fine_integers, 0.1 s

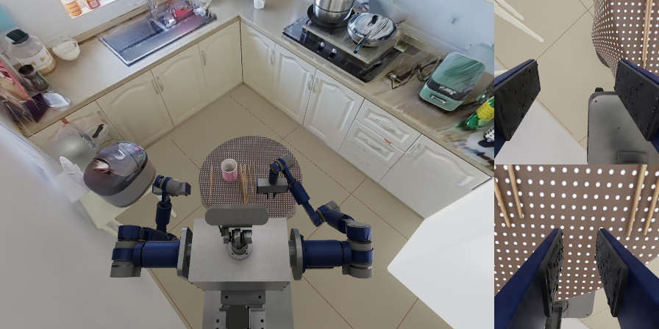R 386 -132 72, 0 1 -100, 3 -100 -1, 24. L 373 332 151, 26 0 -97, 1 -100 0, 60. Camera -181 -37 1381, 50 2 -86, 0 -100 -2
38574,-13209,7200,-31356,-506,2,2441,37258,33195,15146,31144,137,4117,5975

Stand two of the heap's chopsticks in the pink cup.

38583,-13472,6966,-31486,-350,44,2552,37194,32956,14965,31099,68,4129,6014
